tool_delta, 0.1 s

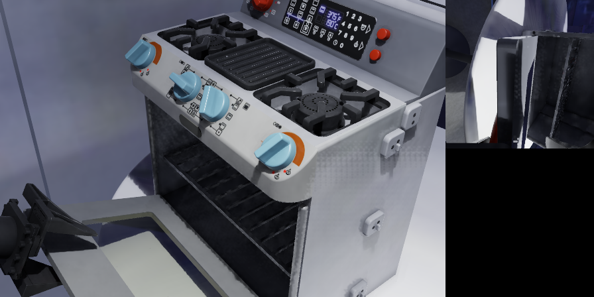R -204 542 490, 68 54 49, 41 -84 36, 74. Camera 670, 0 58 81, 100 0 0

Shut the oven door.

R504493504505502505500
